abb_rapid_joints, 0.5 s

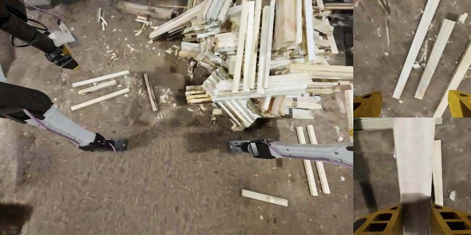R joints -78 107 109 -90 -3 -74, 83 -738 191, 5 -1 -100, -6 -100 1, 23. L joints 14 120 128 -90 2 66, 408 497 195, 14 -1 -99, -78 -62 -10, 62. Camera 72 1 606, 16 1 -99, 1 -100 -1
T_ROB_R: MoveAbsJ [-77.5,107.3,108.6,-89.9,-2.6,-73.9], vmax, fine, tool0;
T_ROB_R: g_MoveTo 23.3;
T_ROB_L: MoveAbsJ [14.0,120.0,127.5,-89.8,2.4,66.0], vmax, fine, tool0;
T_ROB_L: g_MoveTo 62.0;

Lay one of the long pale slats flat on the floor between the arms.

T_ROB_R: MoveAbsJ [-66.7,91.7,98.3,-90.9,-5.5,-59.0], vmax, fine, tool0;
T_ROB_R: g_MoveTo 9.7;
T_ROB_L: MoveAbsJ [13.5,130.3,131.2,-90.3,-0.3,85.8], vmax, fine, tool0;
T_ROB_L: g_MoveTo 61.6;
